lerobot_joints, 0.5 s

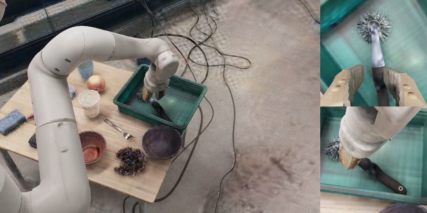R joints 36 71 -49 85 77 55 -86, 710 -135 82, 13 17 -98, 73 -69 -2, 74. Camera -187 -463 1133, 62 20 -76, 32 -95 1
{"j1.pos": 35.8, "j2.pos": 70.6, "j3.pos": -48.7, "j4.pos": 85.4, "j5.pos": 77.2, "j6.pos": 55.2, "j7.pos": -86.0, "grip.pos": 49}

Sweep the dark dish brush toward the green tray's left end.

{"j1.pos": 27.8, "j2.pos": 65.8, "j3.pos": -39.1, "j4.pos": 85.7, "j5.pos": 80.0, "j6.pos": 51.6, "j7.pos": -103.4, "grip.pos": 54}
